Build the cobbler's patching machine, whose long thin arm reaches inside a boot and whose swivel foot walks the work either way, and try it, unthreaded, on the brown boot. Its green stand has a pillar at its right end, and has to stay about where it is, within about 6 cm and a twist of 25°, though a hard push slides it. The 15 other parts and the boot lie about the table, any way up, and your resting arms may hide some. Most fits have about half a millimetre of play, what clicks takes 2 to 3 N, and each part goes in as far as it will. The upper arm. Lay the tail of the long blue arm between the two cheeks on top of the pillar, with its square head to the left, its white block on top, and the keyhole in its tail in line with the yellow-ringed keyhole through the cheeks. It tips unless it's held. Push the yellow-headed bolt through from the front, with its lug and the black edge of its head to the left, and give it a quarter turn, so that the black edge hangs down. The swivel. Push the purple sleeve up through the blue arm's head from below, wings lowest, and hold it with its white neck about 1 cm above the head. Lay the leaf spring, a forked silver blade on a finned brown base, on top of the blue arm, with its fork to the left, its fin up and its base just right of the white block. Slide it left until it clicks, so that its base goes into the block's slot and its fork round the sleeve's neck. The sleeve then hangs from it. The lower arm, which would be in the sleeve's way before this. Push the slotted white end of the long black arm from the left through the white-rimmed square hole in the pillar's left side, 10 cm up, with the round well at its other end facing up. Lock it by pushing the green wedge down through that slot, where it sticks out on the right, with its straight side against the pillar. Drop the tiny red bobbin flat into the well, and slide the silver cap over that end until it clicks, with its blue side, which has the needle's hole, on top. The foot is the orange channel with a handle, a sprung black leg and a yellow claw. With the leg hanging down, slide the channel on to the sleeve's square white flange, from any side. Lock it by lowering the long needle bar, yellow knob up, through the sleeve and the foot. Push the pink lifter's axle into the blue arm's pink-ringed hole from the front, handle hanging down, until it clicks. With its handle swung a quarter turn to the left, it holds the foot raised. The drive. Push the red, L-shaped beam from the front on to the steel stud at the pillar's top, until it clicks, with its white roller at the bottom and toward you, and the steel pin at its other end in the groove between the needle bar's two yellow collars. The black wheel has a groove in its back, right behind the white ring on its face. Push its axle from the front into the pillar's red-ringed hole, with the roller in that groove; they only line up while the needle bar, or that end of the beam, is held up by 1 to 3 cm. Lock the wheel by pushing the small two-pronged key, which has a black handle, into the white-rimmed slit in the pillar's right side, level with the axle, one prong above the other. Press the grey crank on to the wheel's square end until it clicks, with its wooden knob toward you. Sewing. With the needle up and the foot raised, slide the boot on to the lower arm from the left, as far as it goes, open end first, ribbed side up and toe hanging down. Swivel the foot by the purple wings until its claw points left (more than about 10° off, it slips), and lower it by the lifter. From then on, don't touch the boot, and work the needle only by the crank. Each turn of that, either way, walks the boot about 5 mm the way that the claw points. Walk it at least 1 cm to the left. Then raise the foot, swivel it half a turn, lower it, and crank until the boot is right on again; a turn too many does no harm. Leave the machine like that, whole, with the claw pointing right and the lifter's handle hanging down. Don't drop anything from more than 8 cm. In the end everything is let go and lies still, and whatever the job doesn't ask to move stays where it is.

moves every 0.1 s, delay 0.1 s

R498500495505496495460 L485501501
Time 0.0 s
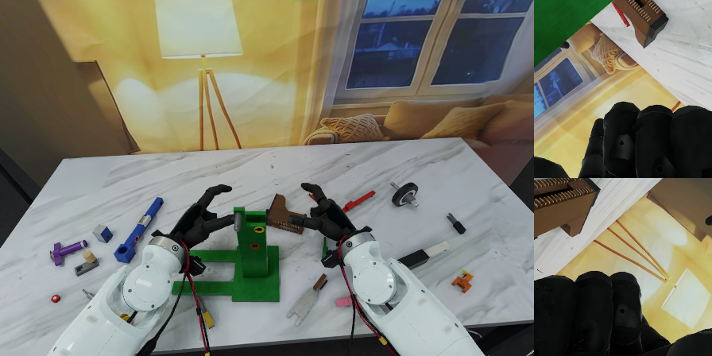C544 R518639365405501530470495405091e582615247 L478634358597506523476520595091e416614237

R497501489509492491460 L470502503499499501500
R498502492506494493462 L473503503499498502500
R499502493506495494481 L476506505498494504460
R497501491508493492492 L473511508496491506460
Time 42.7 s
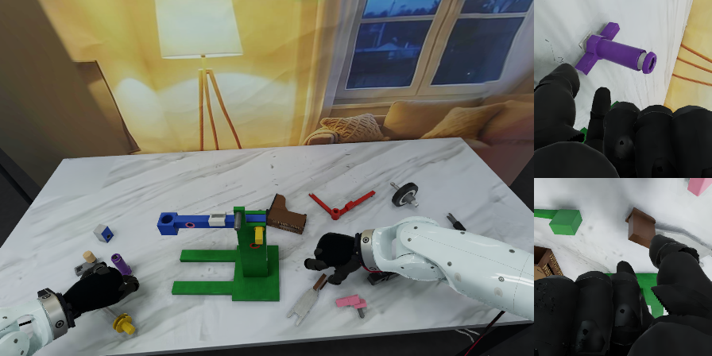C544 R531660337473592471571499430027e611580270 L410663332483590541571483568024e387590219

L503501507502507508500
L503501507502507508500
L502500506501506507500
L501499503501503503500
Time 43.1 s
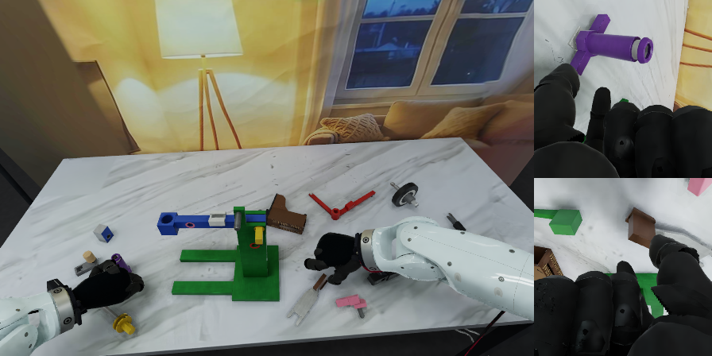C544 R531660337472592471571499430027e611580270 L411663334478587544578489561024e386590222

hold
hold
L498501500
L498501500
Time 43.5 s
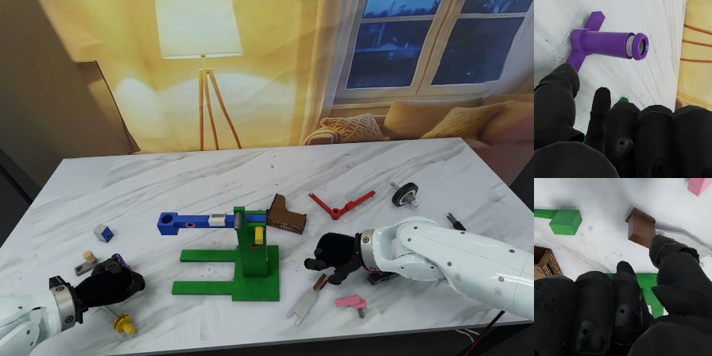C544 R531660337472592471571499430027e611580270 L412663334478587545580489560024e386589223

hold
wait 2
L500507504500499501500
L499515509500498501500
L500517510
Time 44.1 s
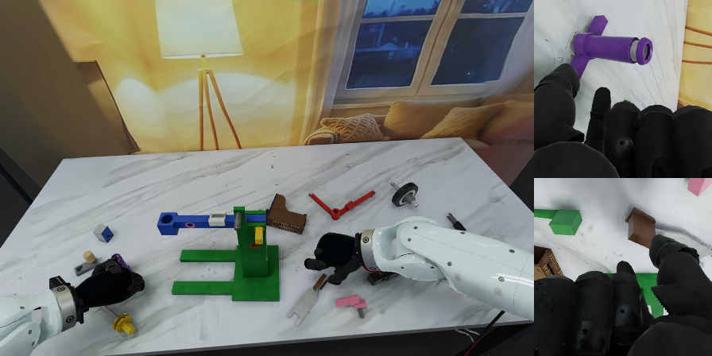C544 R531660337472592471571499430027e611580270 L411665335476586545579491560024e387590224

L499514509
L498512508
L498512507
L501510503500499499488
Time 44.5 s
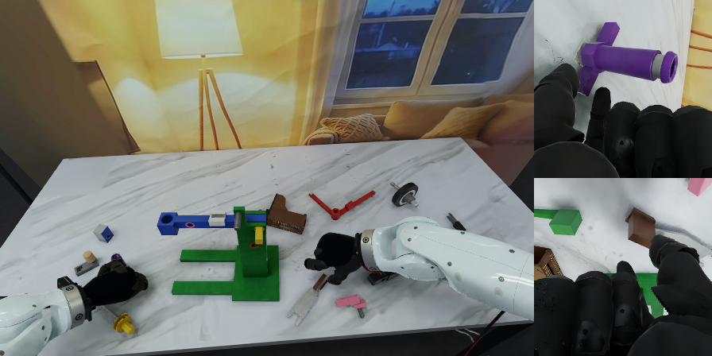C544 R531660337472592471571499430027e611580270 L410671338476586544579491561024e390595227

L503508500500500499488
L503505499500500500490
L502503499
L502501500500500500493
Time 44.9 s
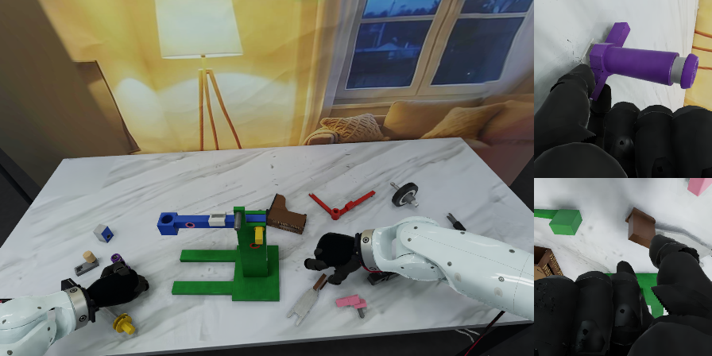C544 R531660337472592471571499430027e611580270 L410673338476586544578490561008e391596228

L502501500
L502501500
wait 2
L501485499
L501470499
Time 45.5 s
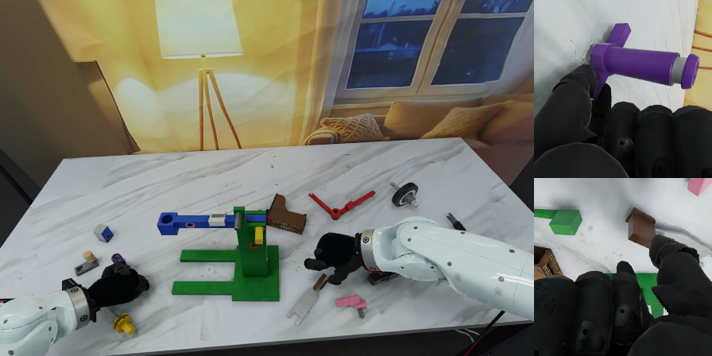C544 R531660337472592471571499430027e611580270 L411673338476587544578491561007e391596228

L512463500501507500496
L526466498501513500496
L533475498500516499496
L535483498500517499496
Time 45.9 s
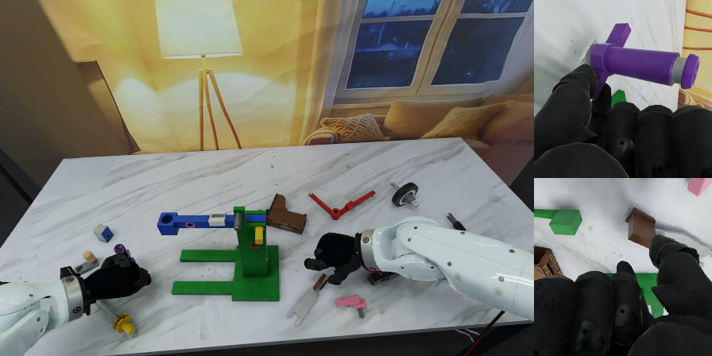C544 R531660337472592471571499430027e611580270 L420660337484587547587490549007e387591228

L525489499501512500496
L526488500501512500496e497495512
L530488499501515500496e498496516
L525489500501513500496
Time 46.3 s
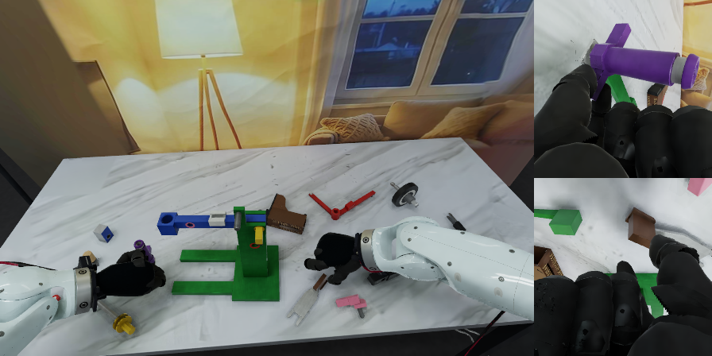C544 R531660337472592471571499430027e611580270 L432656336494587549595489531007e386590232

L521490500501510500496
L521491500500510500496
L521491500500509500496
L516492501501507500496
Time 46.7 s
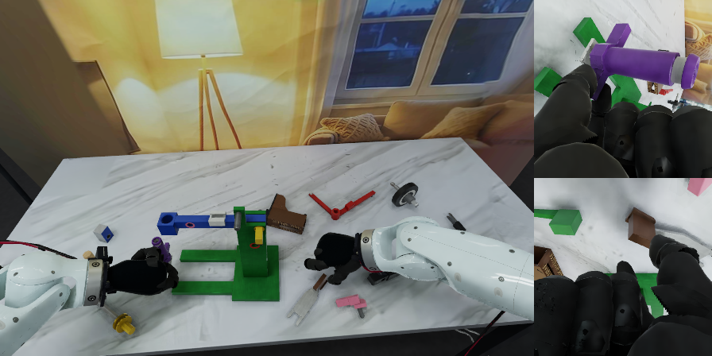C544 R531660337472592471571499430027e611580270 L440653336501587549598490517007e386590236

L512494500501506499496
L510495502500505499496
L508496504500503500496
L507496505501503500496
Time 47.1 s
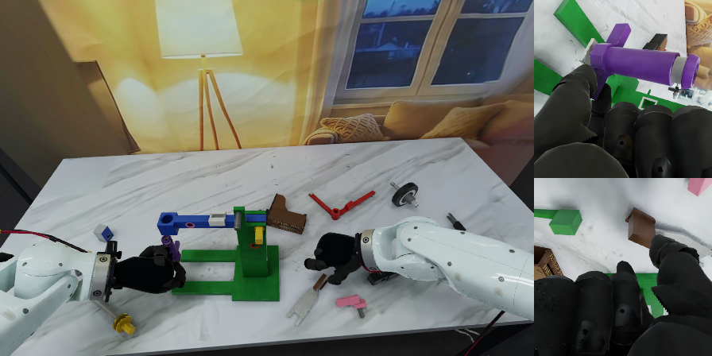C544 R531660337472592471571499430027e611580270 L444652336504587549599489510007e387591239

L507496503501503500496
L506496504501503500496
L506497503500503500496
L503498503
